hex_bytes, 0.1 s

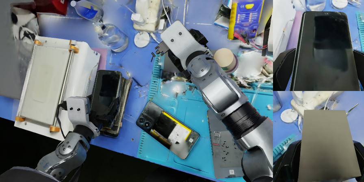R -177 634 226, -46 58 67, 83 2 56, 53. L -393 646 101, 12 60 79, 99 1 -16, 74. Camera 718, -41 90 16, 91 42 0

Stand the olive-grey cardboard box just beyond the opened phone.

81F8027E37FF7F57FBD8183F8157F980080080098C
